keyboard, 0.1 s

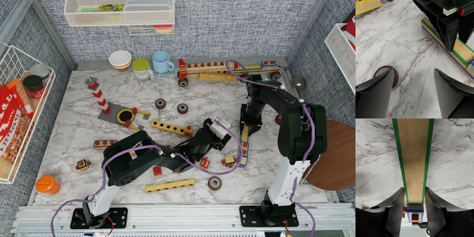R 274 819 449, -2 100 1, 97 2 -24, 32. L 161 785 441, 66 15 74, 72 14 -68, 61. Camera 859, -2 84 54, 100 2 0

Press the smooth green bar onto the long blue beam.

R> x32
